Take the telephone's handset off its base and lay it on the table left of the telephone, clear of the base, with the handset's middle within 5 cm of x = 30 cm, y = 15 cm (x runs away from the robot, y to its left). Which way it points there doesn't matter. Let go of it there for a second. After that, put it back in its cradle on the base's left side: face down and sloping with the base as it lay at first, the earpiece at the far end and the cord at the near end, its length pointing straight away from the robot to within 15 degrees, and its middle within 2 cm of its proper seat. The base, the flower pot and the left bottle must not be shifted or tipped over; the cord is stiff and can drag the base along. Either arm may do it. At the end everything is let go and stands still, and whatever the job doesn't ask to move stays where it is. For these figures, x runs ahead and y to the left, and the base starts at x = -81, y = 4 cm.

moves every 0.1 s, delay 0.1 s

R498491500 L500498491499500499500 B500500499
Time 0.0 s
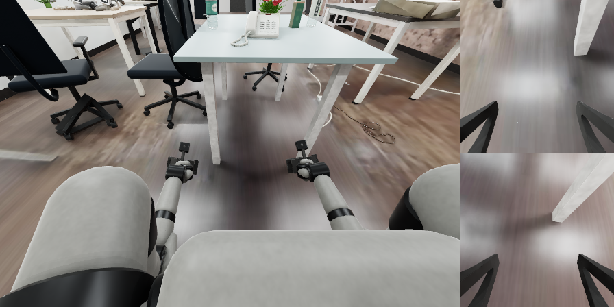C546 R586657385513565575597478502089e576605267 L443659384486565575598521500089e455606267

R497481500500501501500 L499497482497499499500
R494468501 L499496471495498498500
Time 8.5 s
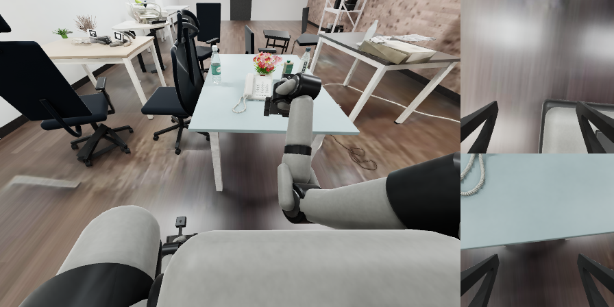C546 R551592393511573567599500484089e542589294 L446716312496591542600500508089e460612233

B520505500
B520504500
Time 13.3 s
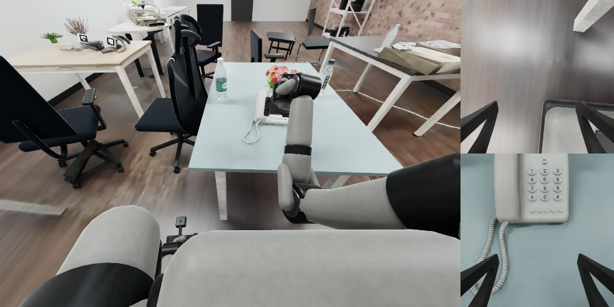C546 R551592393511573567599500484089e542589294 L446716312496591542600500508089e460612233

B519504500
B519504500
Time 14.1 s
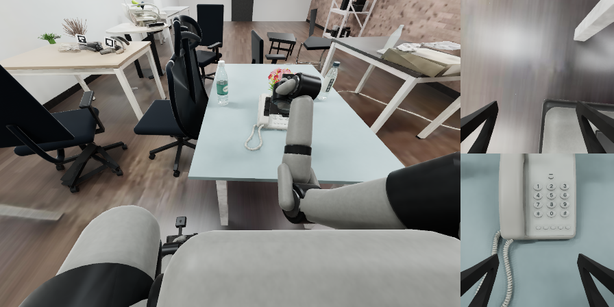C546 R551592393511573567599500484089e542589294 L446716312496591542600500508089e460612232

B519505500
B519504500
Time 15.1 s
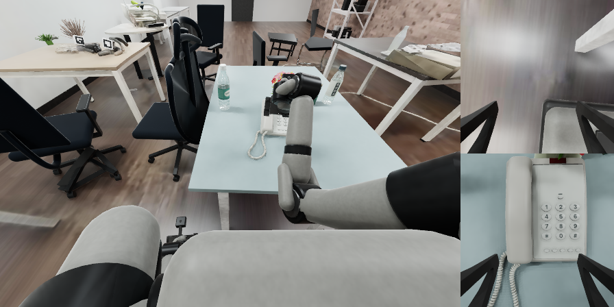C546 R551592393511573567599500484089e542589294 L446716312496591542600500508089e460612233

B520504500
B520504500
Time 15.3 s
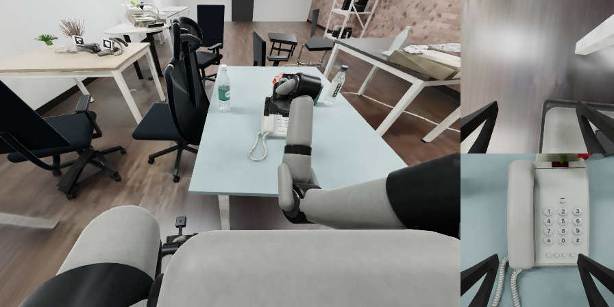C546 R551592393511573567599500484089e542589294 L446716312496591542600500508089e460612233

B519504500
B519504500
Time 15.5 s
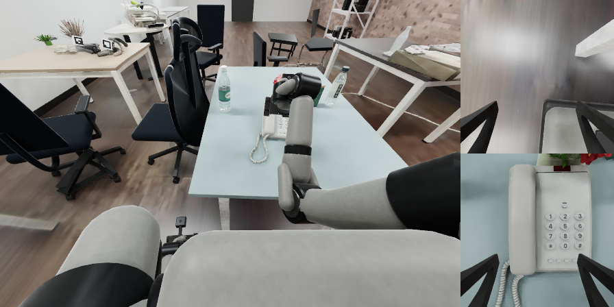C546 R551592393511573567599500484089e542589294 L446716312496591542600500508089e460612232

B519504500
B519504500
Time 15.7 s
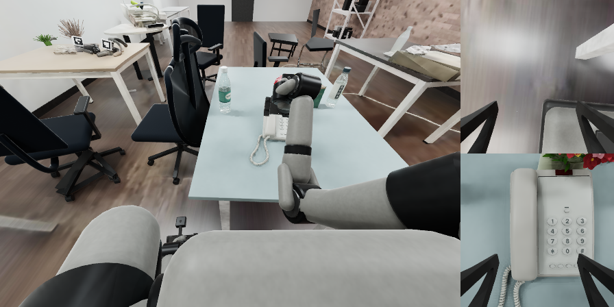C546 R551592393511573567599500484089e542589294 L446716312496591542600500508089e460612233

B519504500
B519505500
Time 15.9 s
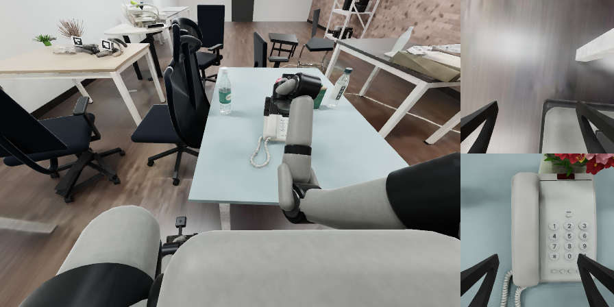C546 R551592393511573567599500484089e542589294 L446716312496591542600500508089e460612233

B519505500
B519505500
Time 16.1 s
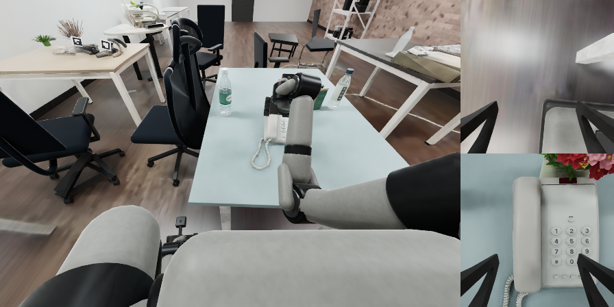C546 R551592393511573567599500484089e542589294 L446716312496591542600500508089e460612233

B519504500
B519504500
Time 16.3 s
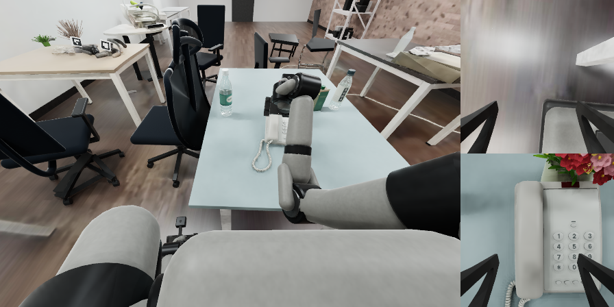C546 R551592393511573567599500484089e542589294 L446716312496591542600500508089e460612233

B515503500
B510503500
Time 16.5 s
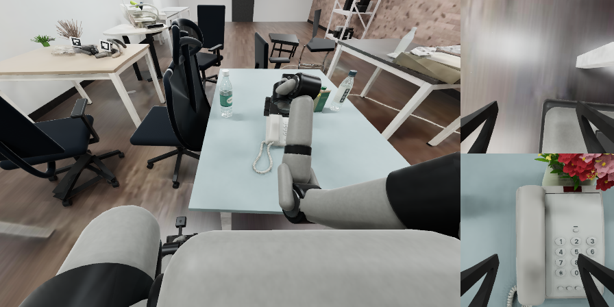C546 R551592393511573567599500484089e542589294 L446716312496591542600500508089e460612232

B505502500
hold
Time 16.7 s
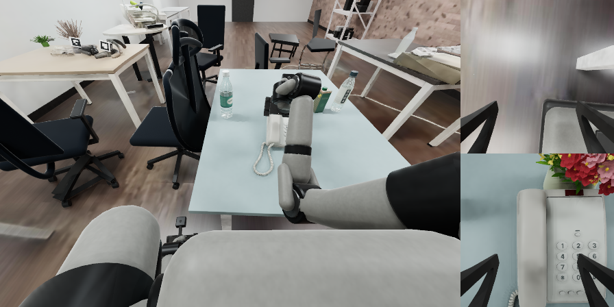C546 R551592393511573567599500484089e542589294 L446716312496591542600500508089e460612232

hold
hold
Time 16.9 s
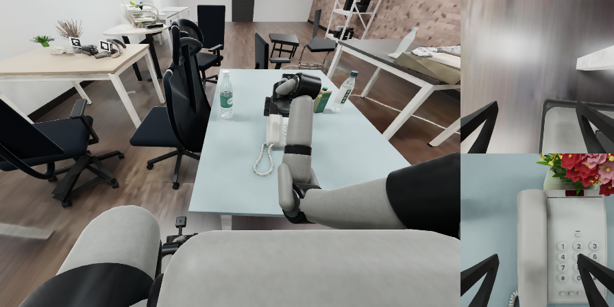C546 R551592393511573567599500484089e542589294 L446716312496591542600500508089e460612233

R498509503502500500487
R495520506504500499487
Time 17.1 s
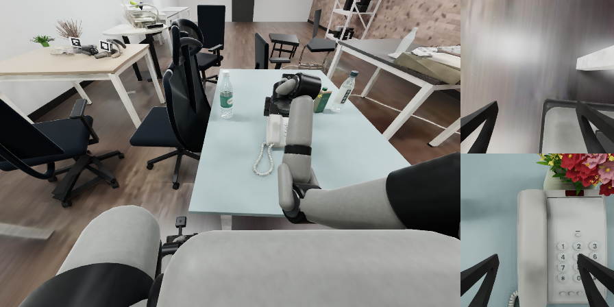C546 R551592394511572568599501484084e542590294 L446716312496591542600500508089e460612233

R495530508503499499493
R499535508
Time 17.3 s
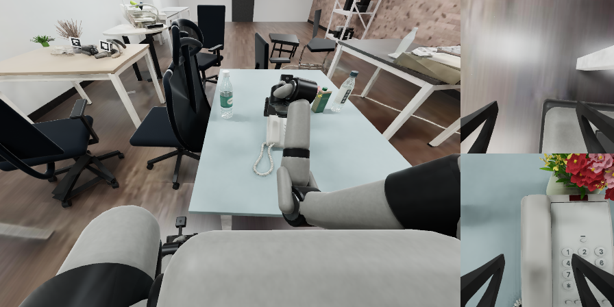C546 R549595396510570571599501484076e542591293 L446716312496591542600500508089e460612233

R502521505e493503494
R501514505e489501496
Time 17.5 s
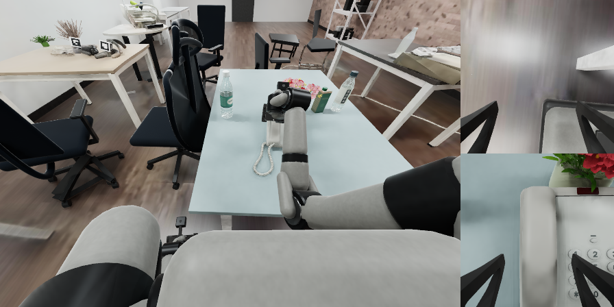C546 R549601397511570570599499485076e542592291 L446716312496591542600500508089e460612233

R499514505
R498508505501500502460
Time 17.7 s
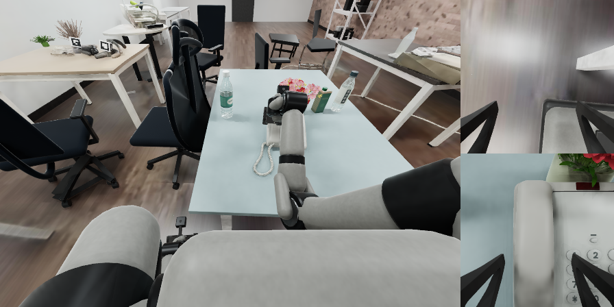C546 R550604398512570570599499485076e541592291 L446716312496591542600500508089e460612233

R500505502500500501460
R500501501501500500460
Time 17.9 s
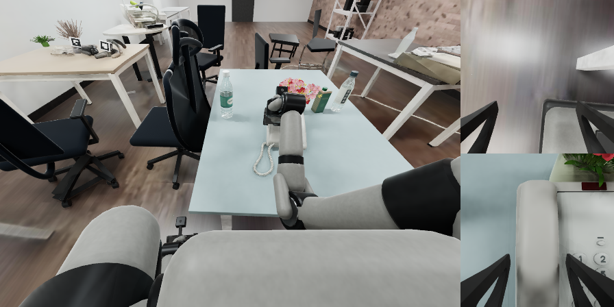C546 R549605399511570570599500485054e540592291 L446716312496591542600500508089e460612233

R500501500500500500460
R500501500500500500460
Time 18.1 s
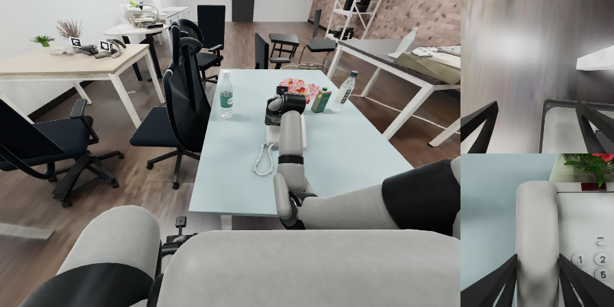C546 R549605399511570571599500485045e540592291 L446716312496591542600500508089e460612233

R500501500500500500460
R499493498
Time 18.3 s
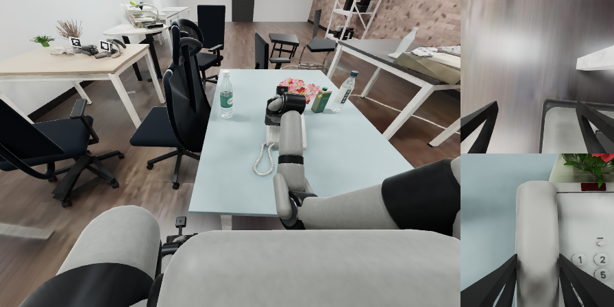C546 R549605399511570571599500485045e540592291 L446716312496591542600500508089e460612233

R499484496
R500480494
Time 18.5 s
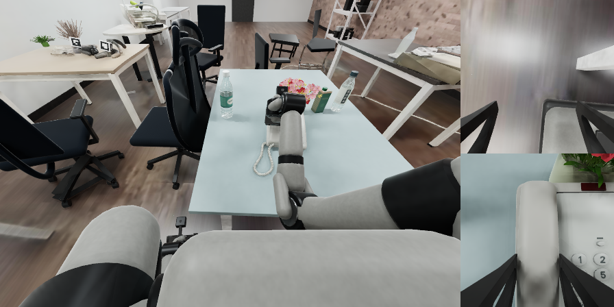C546 R549605398511570570599500485045e540592291 L446716312496591542600500508089e460612233

R500476495e490493503
R498479499e491493503
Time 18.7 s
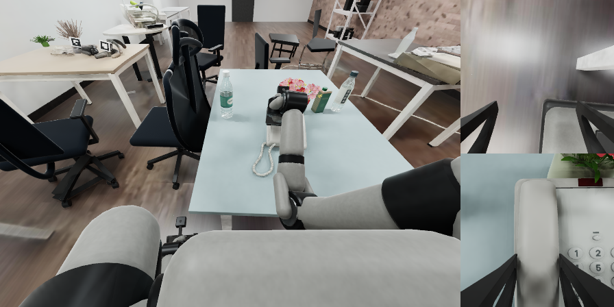C546 R550603397512572569599499484045e539592291 L446716312496591542600500508089e460612233

R495485501
R497494501
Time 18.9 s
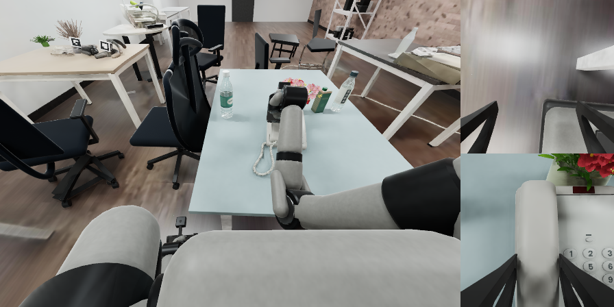C546 R550600397511571570599499484045e538591292 L446716312496591542600500508089e460612233

R499494500
R499494500
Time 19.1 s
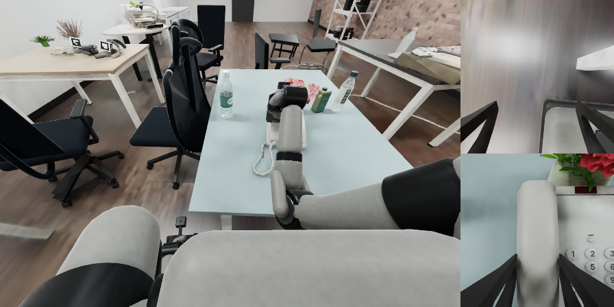C546 R550600397511571570599500485045e538591292 L446716312496591542600500508089e460612233

R499494500
R499494501
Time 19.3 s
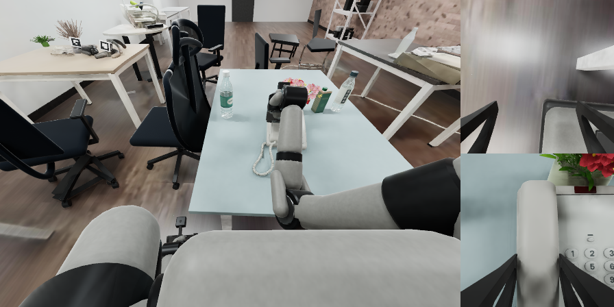C546 R550600397511571569599500484045e538591292 L446716312496591542600500508089e460612233

R499494501
R499495501
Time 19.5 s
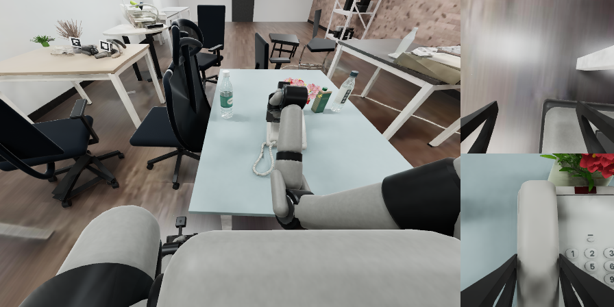C546 R549600397511571570599500485045e538591292 L446716312496591542600500508089e460612233

R500498500
hold
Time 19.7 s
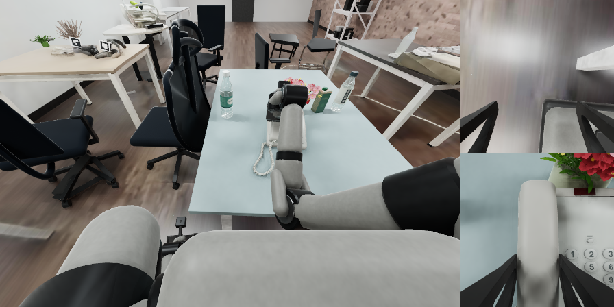C546 R549599397511571570599500485045e538591292 L446716312496591542600500508089e460612233

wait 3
R492500502498496500490
R484501503496493500490
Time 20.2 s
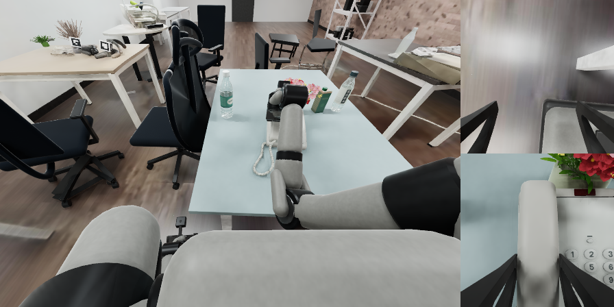C546 R549599397511571570599500485045e538590292 L446716312496591542600500508089e460612233

R473503507494489500490
R467509507492487500490
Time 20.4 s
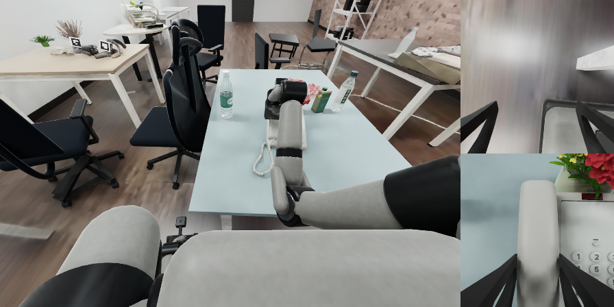C546 R545597398507572569599500490045e538589294 L446716312496591542600500508089e460612233

R467510506491485499490
R468508506492485499490
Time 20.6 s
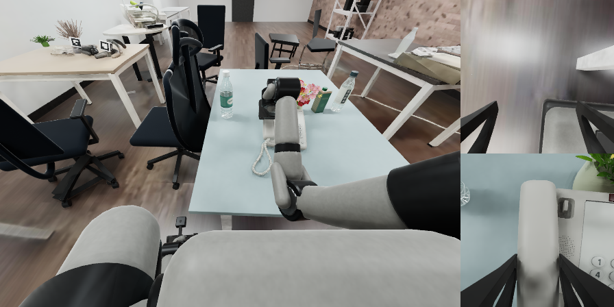C546 R538599399501576565600500499045e540586296 L446716312496591542600500508089e460612233

R471512506493487499490
R472516506493489499490
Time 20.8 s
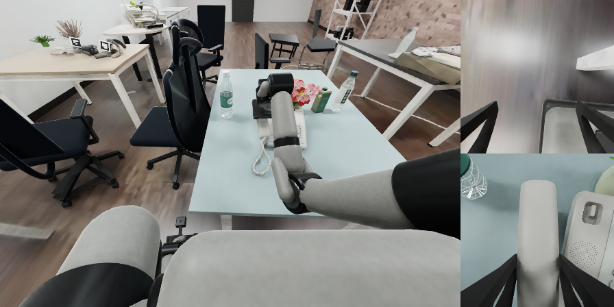C546 R532601400495579561600499509045e541583299 L446716312496591542600500508089e460612233

R483512503495493499490
R488512503497495500490
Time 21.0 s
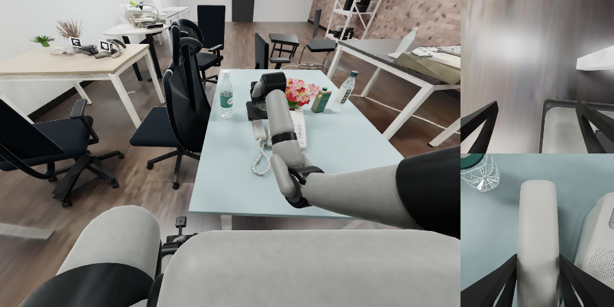C546 R526604401492582557599499516045e542581301 L446716312496591542600500508089e460612233

R489515503498495500490
R487519503497494500490
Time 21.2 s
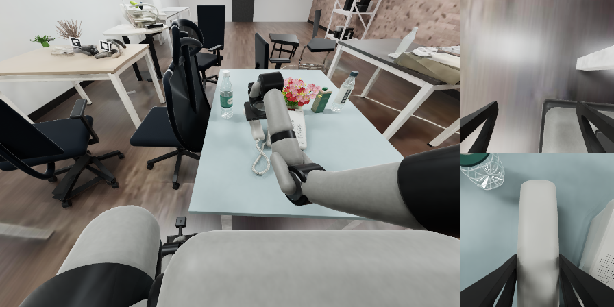C546 R524605402490582556598499519045e542579301 L446716312496591542600500508089e460612233

R491516501497496500490
R494511502498497500490
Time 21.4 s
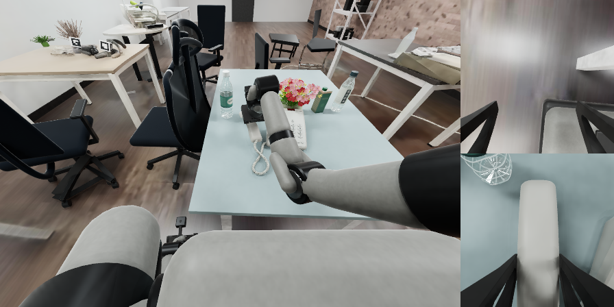C546 R522609402488584554598499522045e542579302 L446716312496591542600500508089e460612233

R494510502498497501490
R495510501498497501490
